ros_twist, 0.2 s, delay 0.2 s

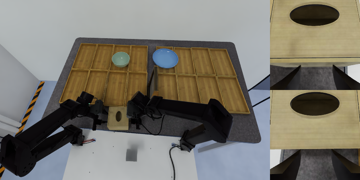R 130 8 64, -2 52 -86, 100 4 0, 44. L 121 149 56, 2 -62 -79, -100 -4 0, 44. Camera -135 -31 834, 50 3 -86, 4 -100 -1

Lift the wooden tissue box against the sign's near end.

right_twist: {linear: {x: 0.000, y: 0.005, z: 0.003}, angular: {x: 0.00, y: 0.00, z: 0.00}}
right_gripper: {position: 0.045}
left_twist: {linear: {x: -0.002, y: -0.004, z: 0.004}, angular: {x: -0.01, y: -0.01, z: 0.00}}
left_gripper: {position: 0.045}
